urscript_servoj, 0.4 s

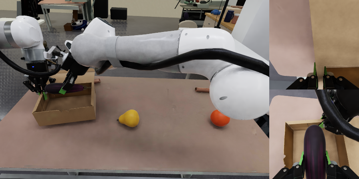R joints 36 48 28 -62 9 133 -52, 451 334 146, -11 60 -79, 98 18 0, 43. L joints -6 9 13 -115 -5 99 -1, 458 450 81, -42 -9 -91, 22 -98 0, 12. Camera -64 33 559, 78 -2 -62, 1 -100 4
servoj([0.6313, 0.8460, 0.4868, -1.0815, 0.1529, 2.3191, -0.9069]) # right
rq_move(129) # right
servoj([-0.1129, 0.1514, 0.2349, -2.0074, -0.0897, 1.7225, -0.0098]) # left
rq_move(219) # left

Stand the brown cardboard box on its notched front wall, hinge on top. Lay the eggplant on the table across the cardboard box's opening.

servoj([0.5857, 0.7757, 0.5061, -1.1754, 0.1784, 2.3328, -0.9263]) # right
rq_move(246) # right
servoj([-0.1126, 0.1471, 0.2356, -2.0027, -0.0865, 1.7135, -0.0106]) # left
rq_move(255) # left
